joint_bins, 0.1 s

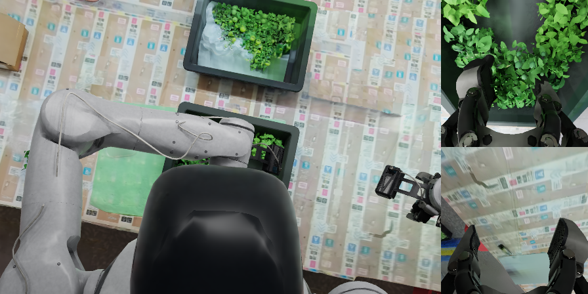R joints 39 18 -44 -117 -28 -54 76, 247 -459 162, 0 0 -100, 94 -34 0, 90. L joints 4 -81 19 -95 19 -6 -68, 294 -14 96, 1 -1 -100, -99 10 -1, 45. Camera 136 -7 1276, 16 2 -99, 11 -99 0

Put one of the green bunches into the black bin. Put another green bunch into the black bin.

128 128 128 128 128 128 128 190 131 127 130 131 130 128 130 0
